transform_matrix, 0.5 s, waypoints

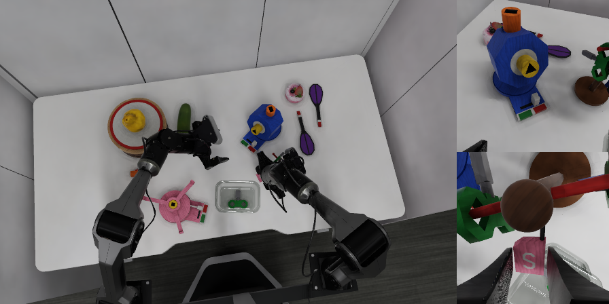R 298 -142 104, 22 10 -97, -91 -34 -24, 27. L 399 -16 141, 10 -70 -71, -99 -17 3, 88. Camera 65 2 1257, 27 -3 -96, -13 -99 0
right matrix: 0.355 -0.909 0.218 0.298 -0.935 -0.340 0.101 -0.142 -0.018 -0.239 -0.971 0.104; gripper: 0.027
left matrix: 0.139 -0.986 0.095 0.399 -0.699 -0.166 -0.695 -0.016 0.701 0.030 -0.712 0.141; gripper: 0.088

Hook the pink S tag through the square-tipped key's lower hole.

right matrix: 0.348 -0.911 0.219 0.302 -0.937 -0.333 0.105 -0.140 -0.023 -0.242 -0.970 0.104; gripper: 0.007
left matrix: 0.160 -0.984 0.074 0.398 -0.696 -0.166 -0.699 -0.016 0.700 0.060 -0.711 0.139; gripper: 0.090
